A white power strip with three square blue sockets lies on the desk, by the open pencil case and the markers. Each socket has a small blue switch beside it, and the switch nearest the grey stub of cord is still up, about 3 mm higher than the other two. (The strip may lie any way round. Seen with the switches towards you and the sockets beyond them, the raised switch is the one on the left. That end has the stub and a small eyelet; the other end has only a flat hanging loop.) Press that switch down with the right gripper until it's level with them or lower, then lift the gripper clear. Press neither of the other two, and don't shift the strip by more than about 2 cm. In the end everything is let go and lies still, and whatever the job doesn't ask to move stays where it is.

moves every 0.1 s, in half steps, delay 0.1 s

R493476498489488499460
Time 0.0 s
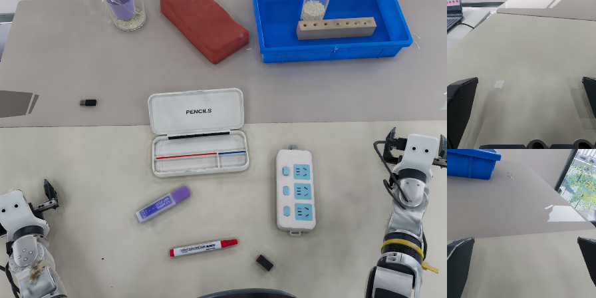C565 R604660334538514591590473466082e567639254 L400667305453528584588513545083e449646230

R487454498477476498460
R475436495470468499460
R465434496470468502460
R454446489467468501464
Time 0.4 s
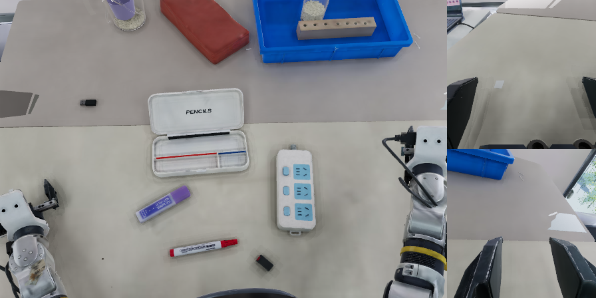C565 R602653333526526593593466483028e572637249 L400667305453528584588513545083e449646230

R449454483466468503481
R444462480466468503500
R440470475466468503500
R437478472467470501500
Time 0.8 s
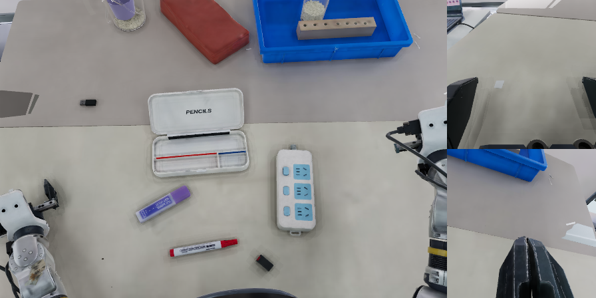C565 R594643331508544589593464509000e579630247 L400667305453528584588513545083e449646230

R434482472467470501500
R434486472467470501500
R436492470467470501500
R436498470467470501500
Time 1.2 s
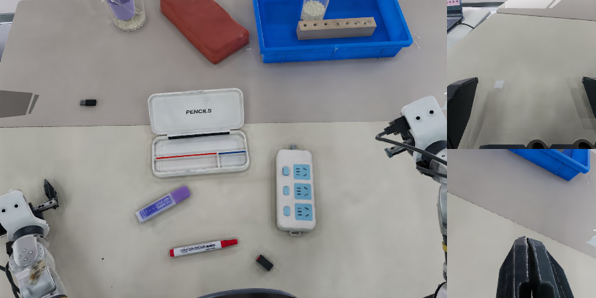C565 R582640326492561579588467534000e583622248 L400667305453528584588513545083e449646230

R436502470467470501500
R437506469466470500500
R437510469466470500500
R437512469465470498500
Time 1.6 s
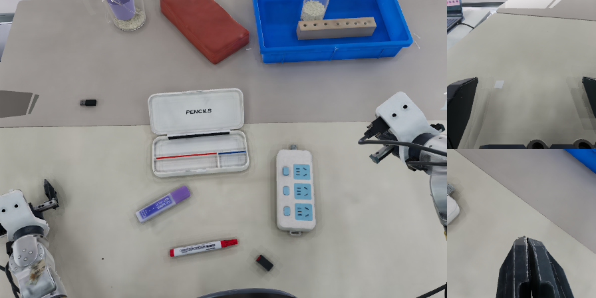C565 R570639322478575562578475557000e583615252 L400667305453528584588513545083e449646230

R439514468465472498500
R447516469466474500500
R456516472470478499500
R470514480477484498500
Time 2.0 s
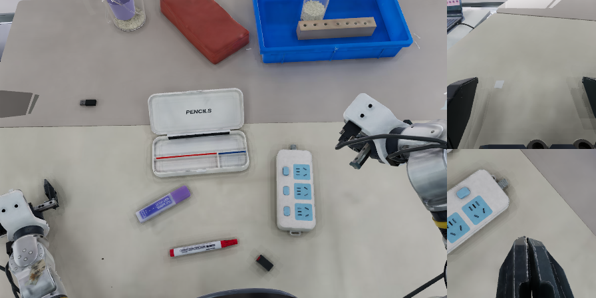C565 R557641316468586541564488576000e582610257 L400667305453528584588513545083e449646230

R485508492486494499500
R486506493490496501500
R486502496491496502500
R485500497491494502500
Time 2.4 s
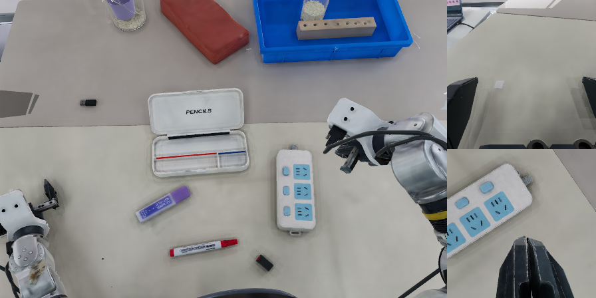C565 R553643313467590529557494582000e580609260 L400667305453528584588513545083e449646230

R487498498493494501500
R489498499493496501500
R487498500494496502500
R487498500494496502500
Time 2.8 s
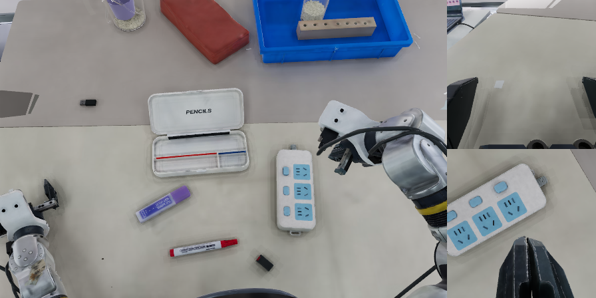C565 R550644312466591522553499585000e579608262 L400667305453528584588513545083e449646230

R494496502
R497494505
R501494507
R499492508
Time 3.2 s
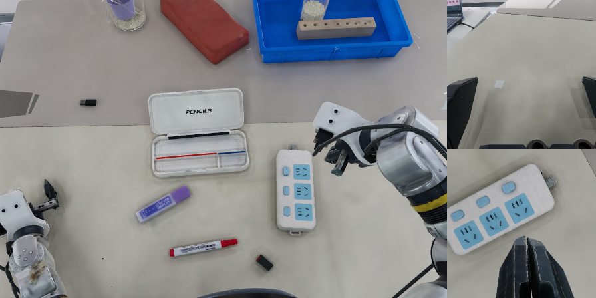C565 R549644311465592518550502586000e578608263 L400667305453528584588513545083e449646230

R501492510
R502492509
R501492507
R498494504
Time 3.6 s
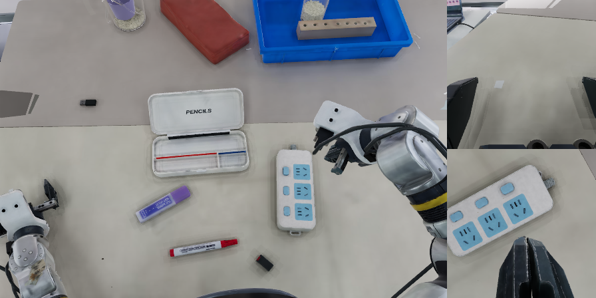C565 R549644312465592519551502586000e578608263 L400667305453528584588513545083e449646230

R500496503
hold
hold
hold
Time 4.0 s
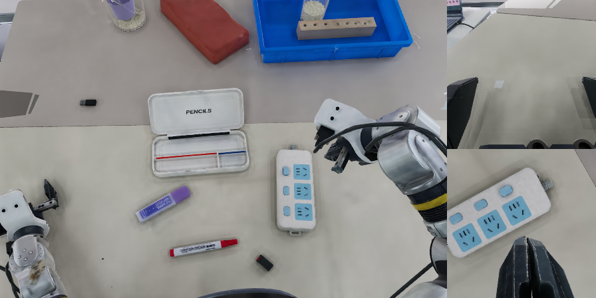C565 R549643312465591520552501586000e577608264 L400667305453528584588513545083e449646230

R477520501
R454538502
R446546501
R467532501
R479530500
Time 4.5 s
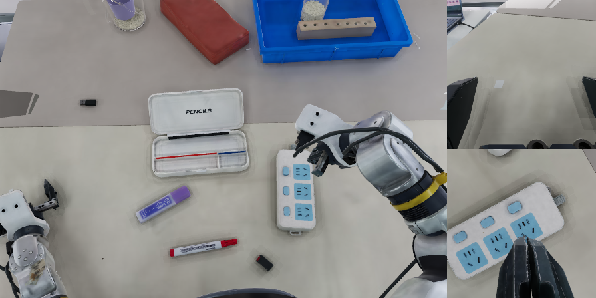C565 R541649312463591519551502586000e575612266 L400667305453528584588513545083e449646230

R484532500
R482534497
R486526499
R489522499
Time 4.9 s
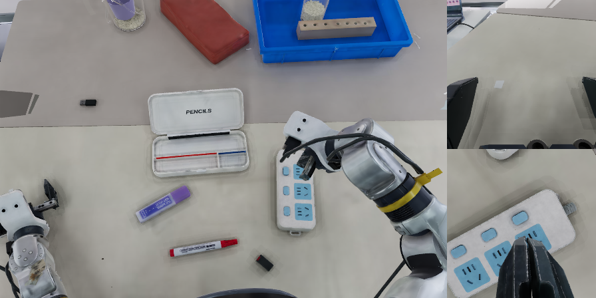C565 R538654312464591519552502585000e573616267 L400667305453528584588513545083e449646230

R490518501
R492518499
R494518500
R493518498
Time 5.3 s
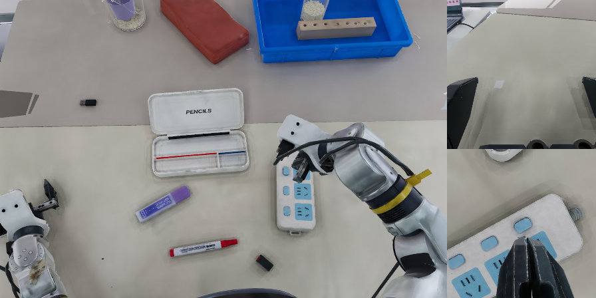C565 R536657313464591520552502585000e571618268 L400667305453528584588513545083e449646230

R493516498
R496512498
R499508498
R500506497
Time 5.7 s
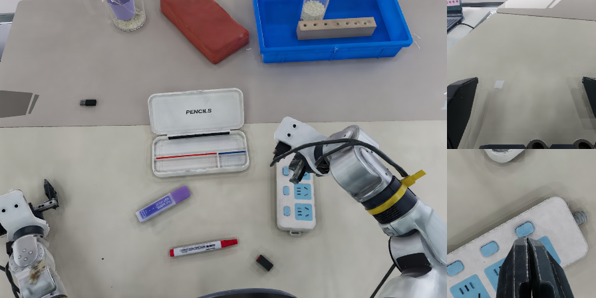C565 R535659313464591520552502585000e571619268 L400667305453528584588513545083e449646230

R499506496
R499506496
R497502497
hold
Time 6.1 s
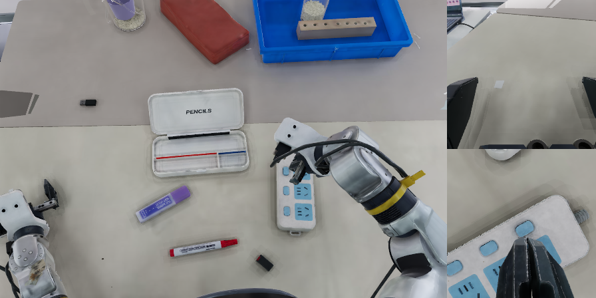C565 R535659313465591520552502585000e571620268 L400667305453528584588513545083e449646230

hold
hold
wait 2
R498506501
R495510504
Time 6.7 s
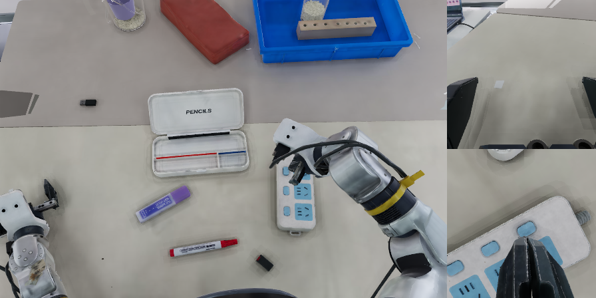C565 R535660312464591520552502586000e571620268 L400667305453528584588513545083e449646230

R497514505
R500514506
R500516506
R500514506
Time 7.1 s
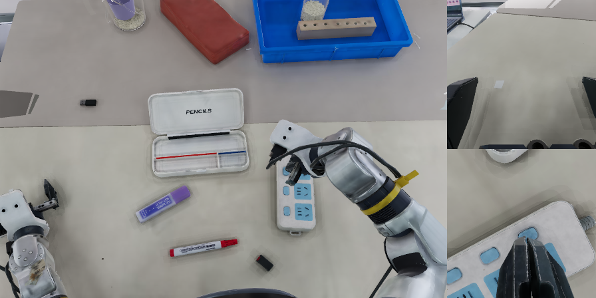C565 R534662313464591519551502586000e570621268 L400667305453528584588513545083e449646230

R501514504
R503516503
R504512502
R504510502
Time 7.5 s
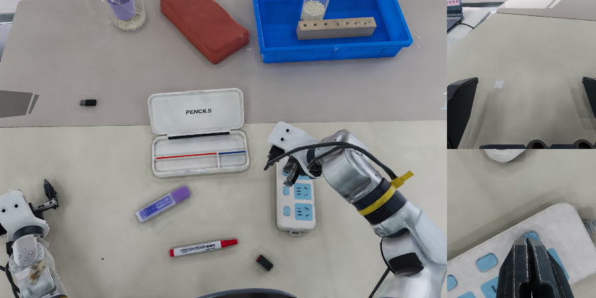C565 R533664313464591519551502586000e569622268 L400667305453528584588513545083e449646230

R503510500
R506514500
R506514500
R507514499
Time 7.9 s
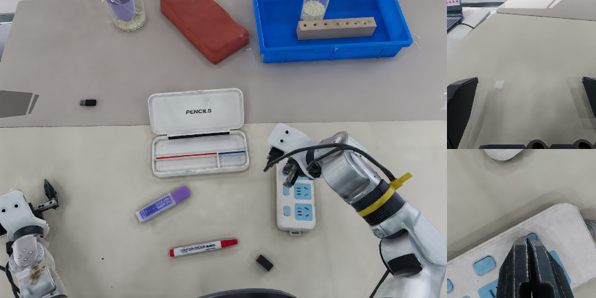C565 R533665313464591520551502586000e569623268 L400667305453528584588513545083e449646230

R509516498
R500500500500500500500
R500500500
hold
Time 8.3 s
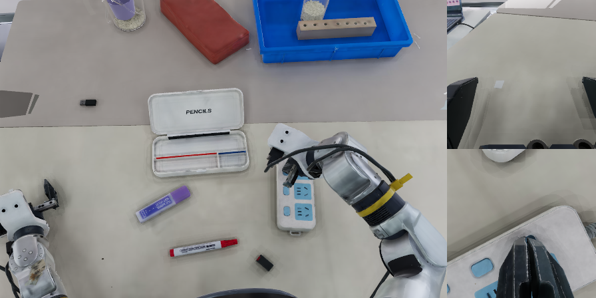C565 R533665314463591521550501586000e569623267 L400667305453528584588513545083e449646230

hold
R502486499
R502472499
R505436496
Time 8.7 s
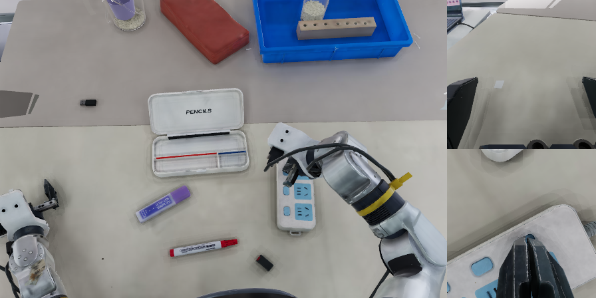C565 R533664314464591521551501586000e569622268 L400667305453528584588513545083e449646230

R508410494
R515394487500500503540
R522394479498500504540
R514434483497498503540
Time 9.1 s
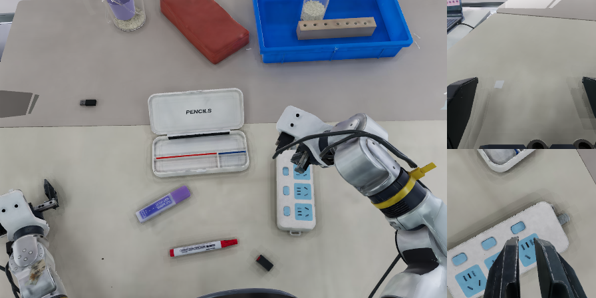C565 R536648314465591522551499586021e571614269 L400667305453528584588513545083e449646230

R501472489497498503540
R496498493497498503538
R499498496498500501522
R499498498498500501507
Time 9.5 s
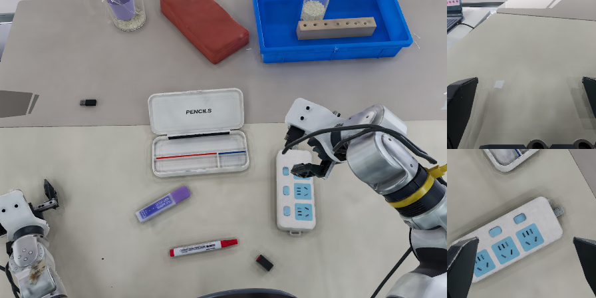C565 R537643312465591521550499586078e573609269 L400667305453528584588513545083e449646230

hold
hold
hold
hold
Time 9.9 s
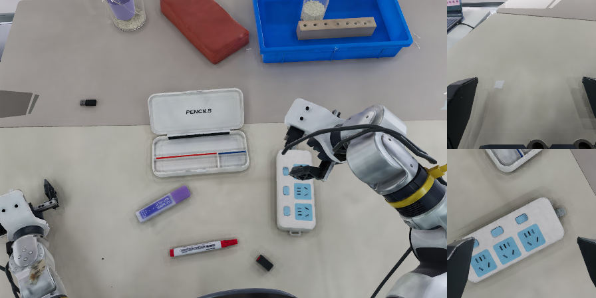C565 R537642312464591521550500587081e573609269 L400667305453528584588513545083e449646230

hold
hold
hold
hold
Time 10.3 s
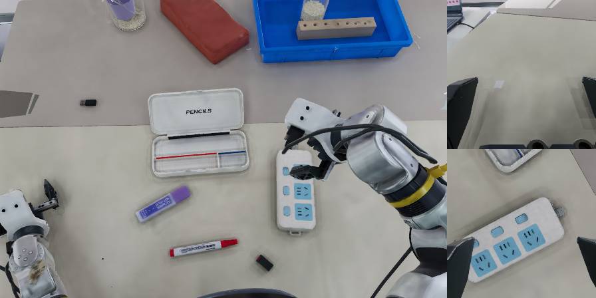C565 R537642312464591521550500586081e573609269 L400667305453528584588513545083e449646230

hold
hold
hold
hold
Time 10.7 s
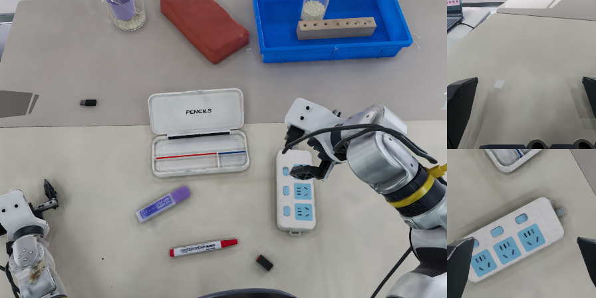C565 R537642312464591521550500586081e573609269 L400667305453528584588513545083e449646230

hold
hold
hold
hold
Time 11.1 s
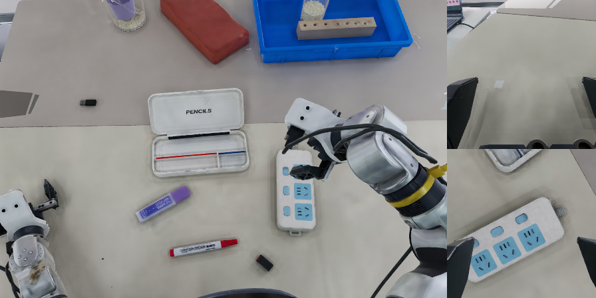C565 R537642312464591521550500586081e573609269 L400667305453528584588513545083e449646230

done
